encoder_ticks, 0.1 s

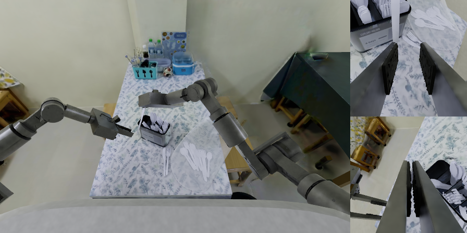R joints 152 -103 -122 -58 39 67 22, 608 141 316, 44 64 -63, 43 -76 -48, 2. L joints -116 -61 133 -107 -61 66 6, 517 219 224, 16 -67 -73, -81 -51 29, 24. Torso joints 359. Base. Head 0 49. Camera 61 2 868, 66 0 -76, 0 -100 0
3777,872,661,1386,2493,2812,2298,2,729,1355,3562,834,1351,2805,2120,24,359,0,0,2048,2048,2602

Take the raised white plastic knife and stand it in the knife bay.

3833,861,619,1380,2466,2824,2242,0,729,1355,3561,834,1351,2805,2120,24,359,0,0,2048,2048,2600
